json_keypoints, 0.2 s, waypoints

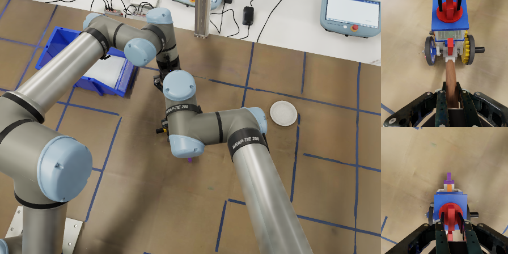R 505 -44 156, -1 -1 -100, -43 90 -1, 29. L 642 22 99, -38 -20 -90, -42 91 -3, 23. Camera 256 -122 972, 30 7 -95, 22 -98 0
{"right": {"points": [505.7, -42.0, 276.4, 515.2, -65.8, 156.6, 493.9, -21.3, 156.3]}, "left": {"points": [687.3, 46.7, 207.0, 632.8, 41.8, 98.1, 650.9, 3.1, 99.2]}}

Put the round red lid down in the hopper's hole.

{"right": {"points": [505.8, -42.0, 281.4, 515.4, -65.9, 161.6, 493.9, -21.1, 161.2]}, "left": {"points": [687.2, 46.8, 207.1, 637.5, 31.5, 98.5, 646.0, 13.4, 99.0]}}
